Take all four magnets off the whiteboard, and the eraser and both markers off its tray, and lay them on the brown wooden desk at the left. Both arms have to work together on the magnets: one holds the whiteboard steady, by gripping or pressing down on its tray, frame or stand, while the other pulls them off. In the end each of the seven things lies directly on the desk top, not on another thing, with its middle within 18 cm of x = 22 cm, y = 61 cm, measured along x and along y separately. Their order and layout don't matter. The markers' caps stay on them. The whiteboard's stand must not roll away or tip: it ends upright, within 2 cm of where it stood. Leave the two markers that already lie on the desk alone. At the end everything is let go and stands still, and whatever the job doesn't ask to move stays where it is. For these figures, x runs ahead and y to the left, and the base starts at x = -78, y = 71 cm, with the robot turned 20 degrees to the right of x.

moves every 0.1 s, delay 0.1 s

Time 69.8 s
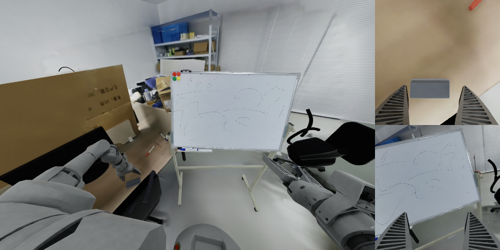C535 R583603318515535593592529474119e586552157 L377698366497599515594498534107e393567290 E512536

L539472507500521497484
L539474507500521497484e496478507
L537472511501520497484e498476510
L536468517502520497484
L536468517502520497484
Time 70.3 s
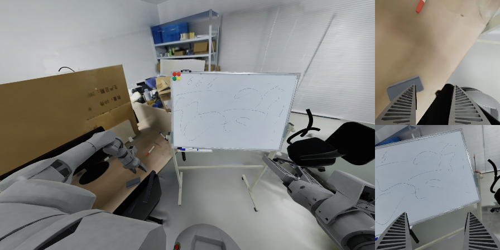C535 R583603318515535593592529474119e586552157 L397686369508599514600492499073e390559292 E512536

L539469516501520497484
L539469515501520497484
L541468517502520496484
L539468517502520497484
L540468518503520497484
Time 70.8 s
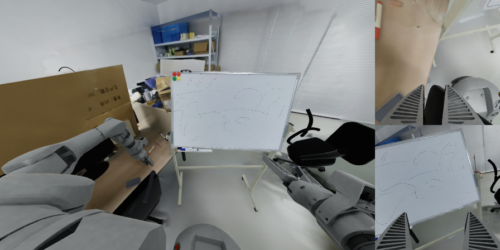C535 R583603318515535593592529474119e586552157 L417674375519598510592486464039e392552298 E512536

L531474516503514498490
L520483512502508499500
L515490507501506499500
L514492505501506499500
L514492506501507500500
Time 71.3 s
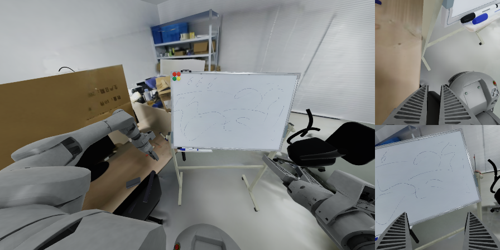C535 R583603318515535593592529474119e586552157 L429665379523597507583485446026e395548303 E512536

L515492506501507500500e505491509
L515491507501506499500e504490507
L514487510502505499500
L513490508502506500500
L516494505501507500500
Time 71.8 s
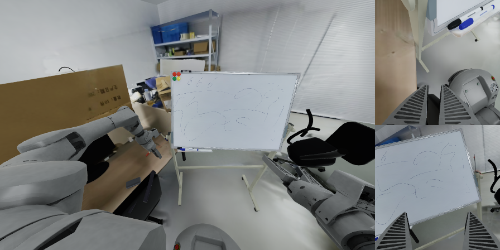C535 R583603318515535593592529474119e586552157 L435662381523597506577485438026e397545307 E512536

L516494505501506500500
L517493506502506500500
L516493505502507500500
L514494504501506500500
L515494505501506501500
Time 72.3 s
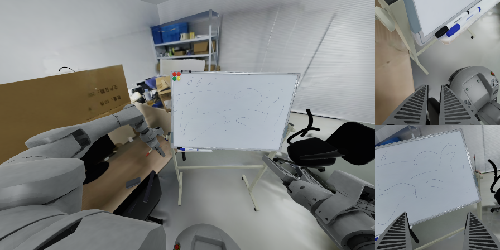C535 R583603318515535593592529474119e586552157 L442660383524597504570486429026e400544310 E512536

L516495505501506501500
L517495504501506501500
L515495504501506501500e507492509
L516495504501506501500e508491509
L518491509503506500500
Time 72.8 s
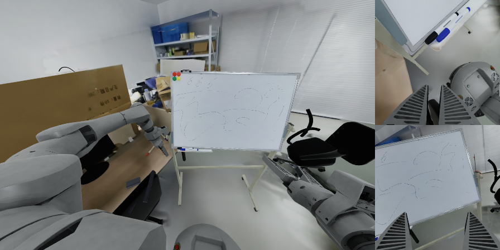C535 R583603318515535593592529474119e586552157 L448659384521598503563488423026e403543314 E512536

L516493507502506500500
L514497504501506501500
L516497505502506502500
L516497505502506502500
L516497504501506502500
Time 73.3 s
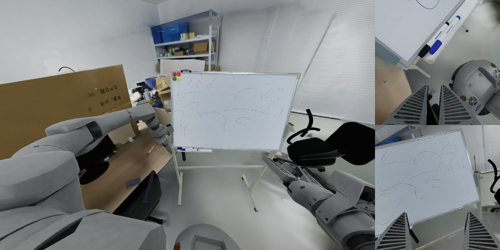C535 R583603318515535593592529474119e586552157 L457657387519598504554492416026e407542318 E512536

L515497503501506502500
L515497504502505502500
L515497504501505502500
L514499503501505502500e512493509
L514498505502505502500e511492508
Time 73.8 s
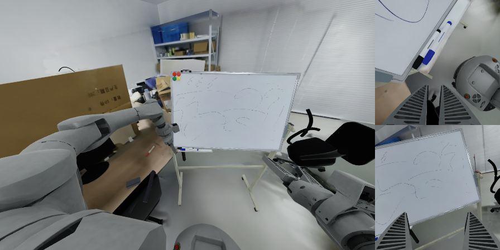C535 R583603318515535593592529474119e586552157 L463657388516599503547495412026e412541322 E512536

L517496507503506502500
L517497505502506502500
L516499505502506502500
L516499505502505502500
L515499504501505502500
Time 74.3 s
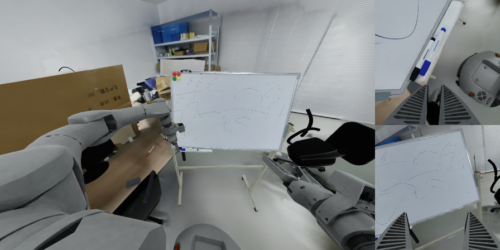C535 R583603318515535593592529474119e586552157 L470657390513599505539500408026e417539326 E512536

L514500503501505503500
L515499504502505503500
L516500504502505503500
L513501504502505503500
L514500503502505503500
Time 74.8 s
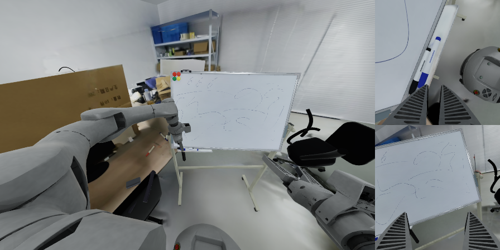C535 R583603318515535593592529474119e586552157 L478657392509599507530504405026e425539329 E512536

L514500503502505503500
L514500503502504503500e516493506
L513500504502504503500e517493506
L516498506502505502500
L517499504502506502500
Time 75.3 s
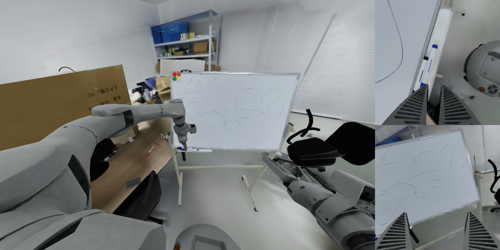C535 R583603318515535593592529474119e586552157 L484658393504599509522508403026e432538332 E512536

L516500503502505503500
L516500504502505503500
L515501504502505503500
L514500504502505502500
L514500503501505502500
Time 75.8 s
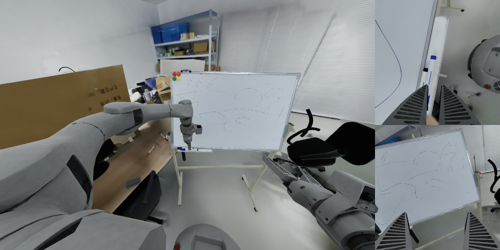C535 R583603318515535593592529474119e586552157 L492658395500599513512513402026e441537334 E512536

L512500503501504502500
L512500503502504502500
L510500502502504502500
L509500502501503502500e514494501
L508500503501503501500e513494501
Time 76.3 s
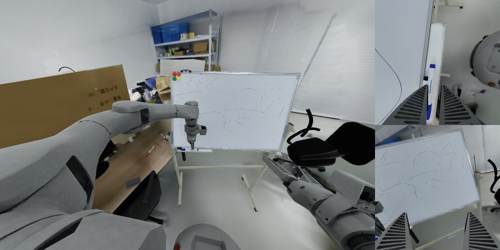C535 R583603318515535593592529474119e586552157 L496659396497599514506514401026e447537335 E512536

L509497503
L507499501501502501500
L506501500
L506500501500502501500
L505500502
